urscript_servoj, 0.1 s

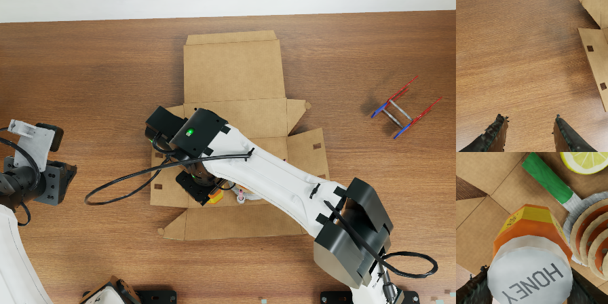R joints 54 117 106 -77 0 8, 236 74 129, 1 1 -100, 72 -69 0, 49. L joints 37 68 64 -64 27 46, 246 345 207, 54 -15 -83, -24 -97 2, 36. Camera 17 12 867, 36 3 -93, 0 -100 -3
servoj([0.9389, 2.0463, 1.8504, -1.3486, 0.0059, 0.1402]) # right
rq_move(123) # right
servoj([0.6465, 1.1876, 1.1226, -1.1228, 0.4642, 0.8012]) # left
rq_move(156) # left

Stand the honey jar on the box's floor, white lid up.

servoj([0.9387, 2.0244, 1.8423, -1.3326, 0.0047, 0.1400]) # right
rq_move(154) # right
